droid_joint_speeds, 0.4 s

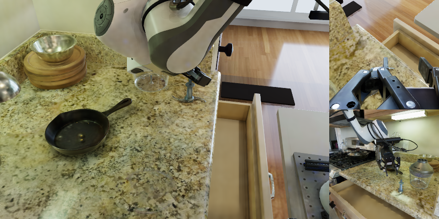R joints 2 9 -9 -132 -41 105 -29, 379 -203 115, -47 -61 -64, -74 67 -9, 49. Camera 315 467 517, 19 -77 -61, -97 -24 0

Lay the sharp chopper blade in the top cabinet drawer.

[0.03, 0.01, 0.01, -0.06, -0.26, 0.12, -0.13, 0.43]
